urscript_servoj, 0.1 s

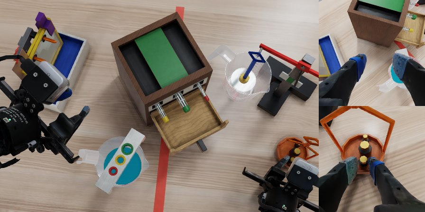R joints -11 12 -5 66 26 -16 8, 288 -261 24, 81 -30 -51, -34 -94 1, 14. L joints 2 -37 -5 120 -49 -21 67, 296 142 230, 58 -46 -67, -61 -79 1, 35. Camera 132 -12 818, 28 4 -96, 13 -99 0
servoj([-0.1853, 0.2147, -0.0839, 1.1500, 0.4452, -0.2849, 0.1375]) # right
rq_move(216) # right
servoj([0.0366, -0.6476, -0.0807, 2.0860, -0.8564, -0.3723, 1.1668]) # left
rq_move(159) # left

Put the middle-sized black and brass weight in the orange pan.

servoj([-0.1866, 0.2146, -0.0858, 1.1472, 0.4457, -0.2827, 0.1412]) # right
rq_move(183) # right
rq_move(158) # left
